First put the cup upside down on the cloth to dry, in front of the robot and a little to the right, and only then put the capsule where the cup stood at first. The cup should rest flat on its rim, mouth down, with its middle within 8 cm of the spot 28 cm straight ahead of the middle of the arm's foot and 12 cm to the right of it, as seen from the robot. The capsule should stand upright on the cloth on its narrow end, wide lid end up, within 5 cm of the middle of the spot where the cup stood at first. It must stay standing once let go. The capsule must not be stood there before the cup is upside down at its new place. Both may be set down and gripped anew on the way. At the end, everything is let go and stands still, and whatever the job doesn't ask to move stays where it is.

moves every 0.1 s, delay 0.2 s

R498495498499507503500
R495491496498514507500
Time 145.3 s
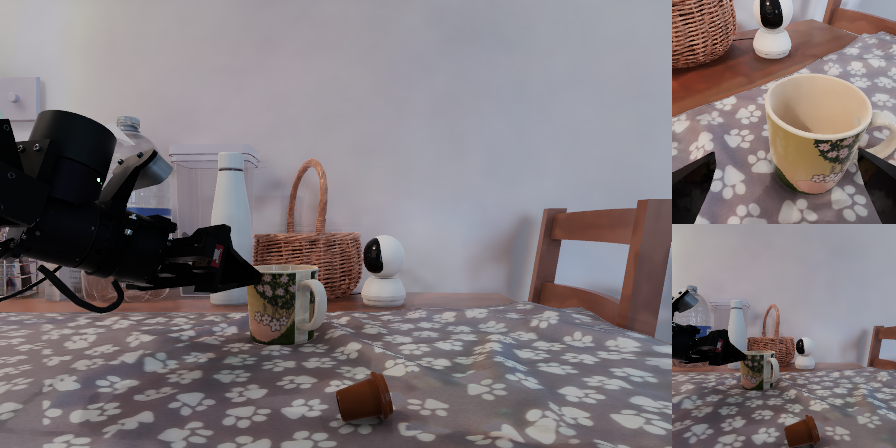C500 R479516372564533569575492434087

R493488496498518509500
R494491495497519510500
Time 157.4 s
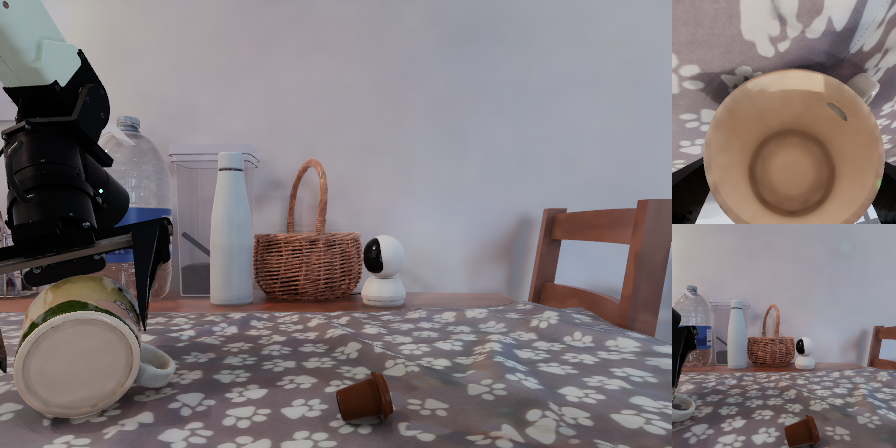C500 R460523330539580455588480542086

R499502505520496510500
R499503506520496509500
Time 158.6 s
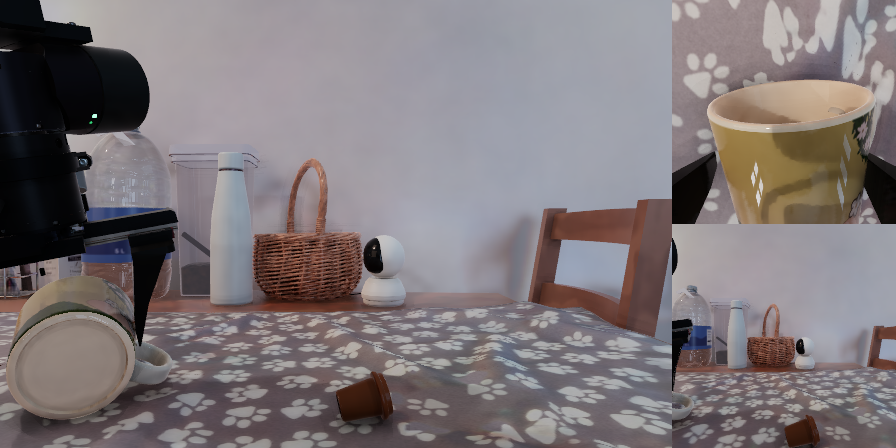C500 R460526330508597525590483539086

R498497508522494509500
R498496508522494509500
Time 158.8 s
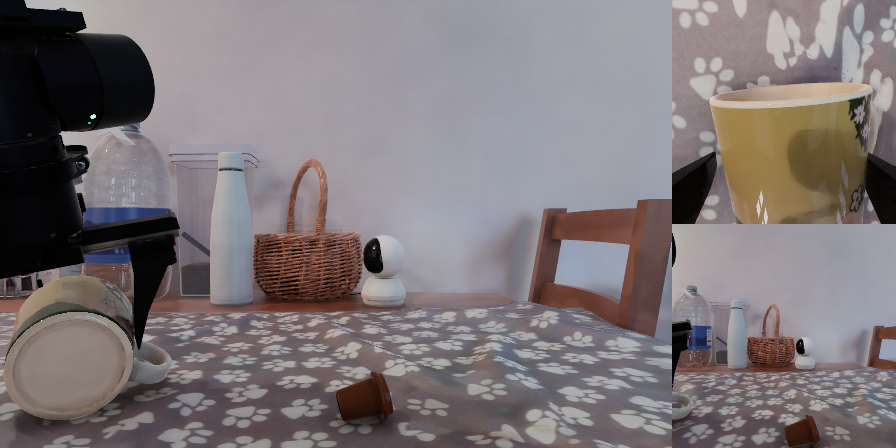C500 R459526330500592539590483539086

R498495507522494508500
R499494507522494508500
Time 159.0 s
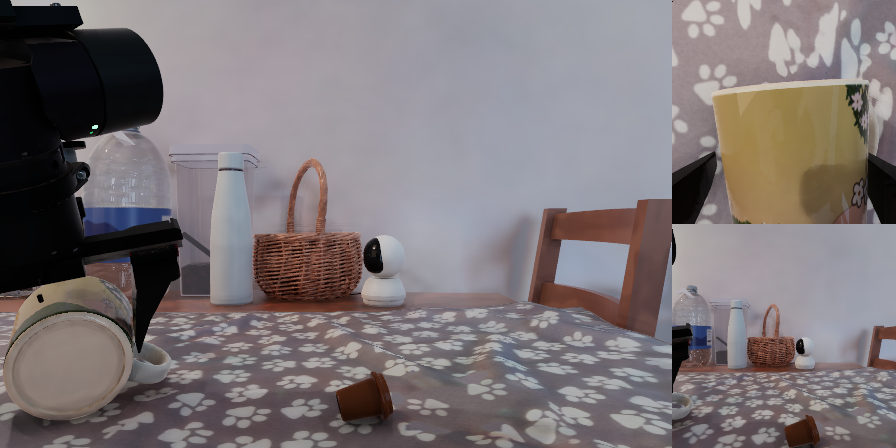C500 R459526330495588547590484539086

R499494506522494508500
R499494506522494508500
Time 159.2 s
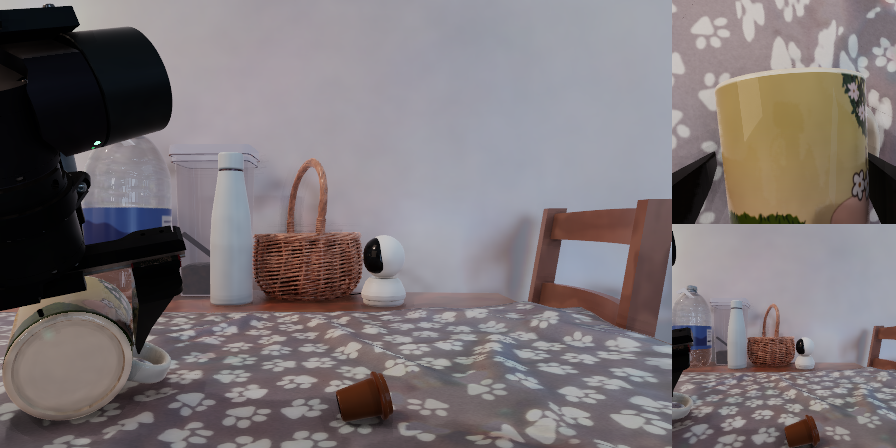C500 R459526330489581558590484540086

R499493506522495507500
R500493505523495507500
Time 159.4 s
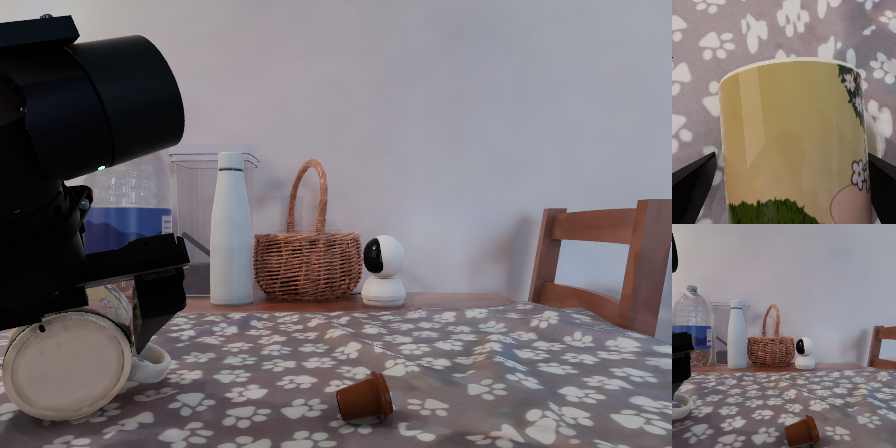C500 R459526331483573567591485540086

R500493504516496504500
R500493504509497500500
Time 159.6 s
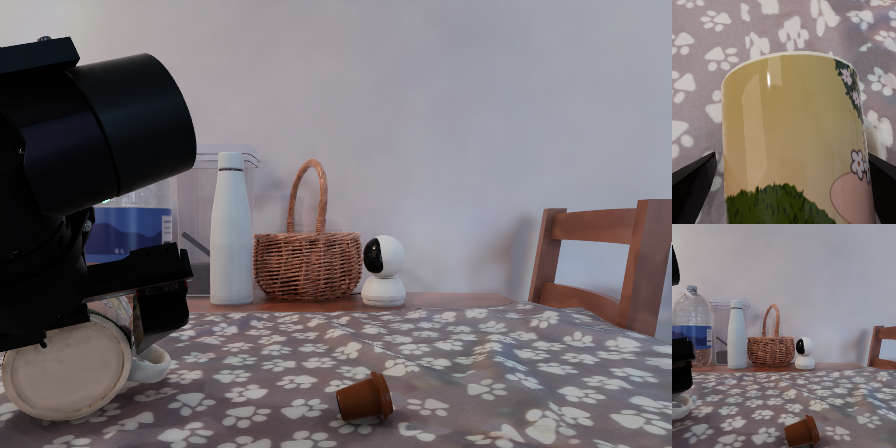C500 R458526331478563574591485540086

R500494504504498498500
R501496502
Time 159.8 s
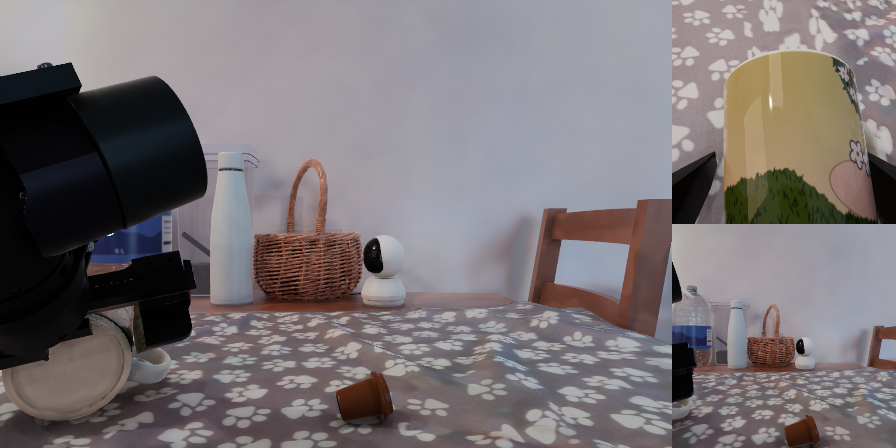C500 R458526331475556579590485540086

R501496502
R500496502
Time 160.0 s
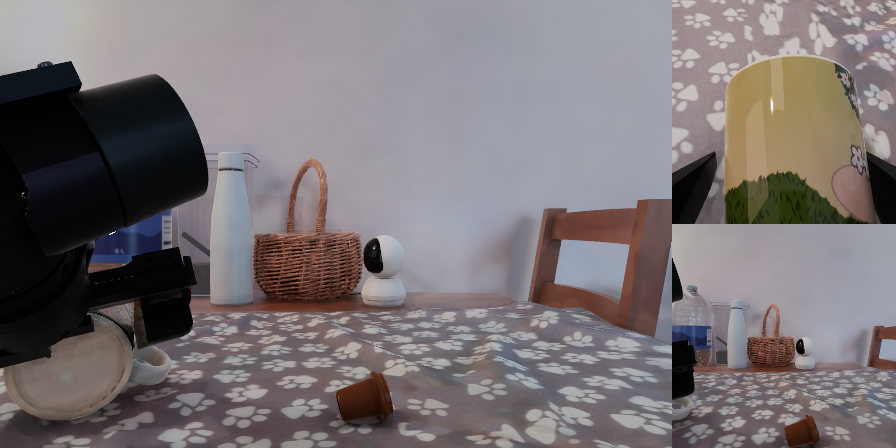C500 R458525331475556579590484540086

R500497502
R500498501
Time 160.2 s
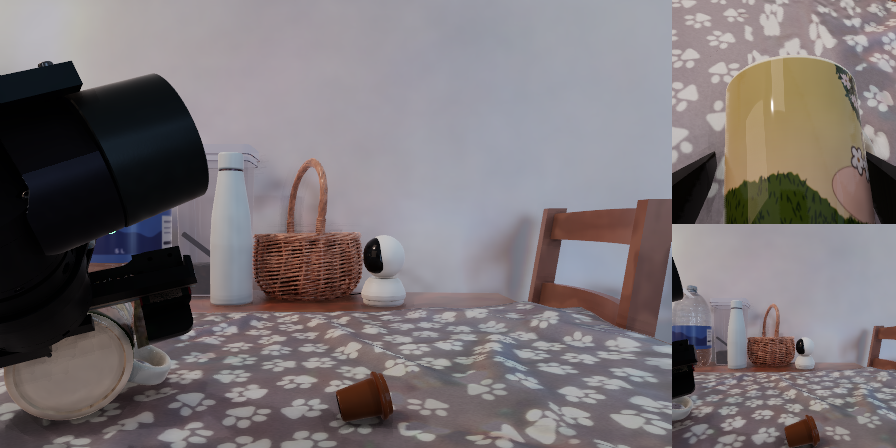C500 R458525332475555579590483541086

hold
hold
